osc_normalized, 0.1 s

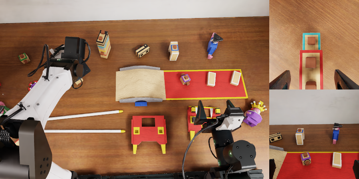R 245 -244 182, 99 0 -11, -1 -100 -1, 93. L 413 259 116, 41 30 -86, 61 -80 1, 54. Camera 66 30 793, 36 -1 -93, -3 -100 0

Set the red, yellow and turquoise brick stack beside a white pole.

[0.000, 0.000, 0.000, 0.000, 0.000, 0.000, -1.00, 0.013, 0.000, -0.021, 0.000, 0.000, 0.000, -0.15]
